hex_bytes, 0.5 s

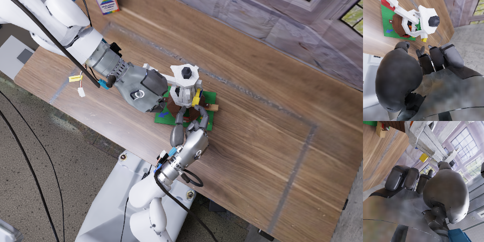R 27 662 193, -10 19 98, -99 1 -11, 24, tips -36 -149 236, -34 -181 237, -13 -152 139, 9 -147 136, 26 -157 126. L -74 602 214, 27 89 37, 81 0 -58, 25, tips -35 141 237, -34 174 236, -12 143 142, 9 141 144, 23 151 131. Camera 956, 0 97 23, 100 0 0

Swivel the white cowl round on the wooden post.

7F681D93A8197E380CB5D800800800800800800800800800800800800800800800800800800800800800B4B800800800800800800800800800800800800800800800
